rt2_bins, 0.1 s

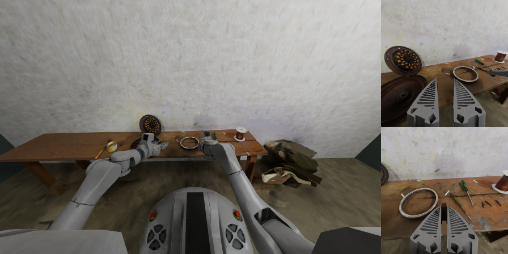R 515 -78 62, 81 -2 -59, -4 -100 -1, 15. L 464 212 125, 88 -26 -41, -29 -96 -1, 49. Base. Camera -126 22 594, 86 0 -50, 0 -100 -1

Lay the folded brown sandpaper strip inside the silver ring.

0 138 142 127 128 129 131 231 128 128 128 128 128 128 150 128 128 128
